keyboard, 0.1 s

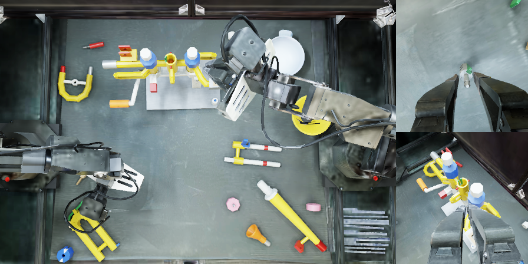R 31 548 168, -73 54 41, 53 7 84, 0. L -197 800 -61, -8 97 -24, -94 1 35, 19. Camera 857, 2 100 8, 100 -2 0

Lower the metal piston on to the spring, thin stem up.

L> x19
